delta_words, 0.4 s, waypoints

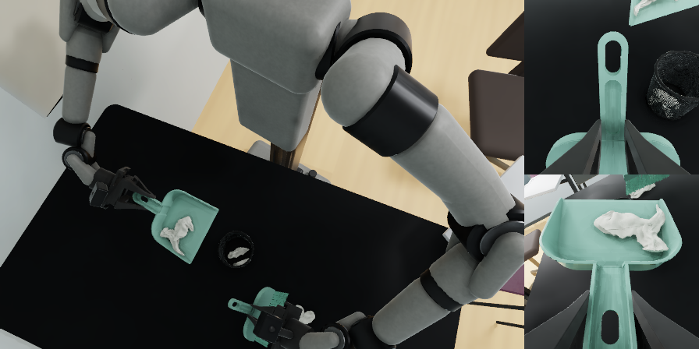R -288 728 189, 88 32 -36, -47 39 -79, 30. L -18 718 -65, -78 52 35, 42 0 91, 18. Base. Camera 868, 0 94 34, 100 0 0

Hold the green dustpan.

R right 31 up 9 away 17 tipaway 4 ccw 2 close 30 L right 45 down 1 near 15 ccw 1 close 18 B500500500
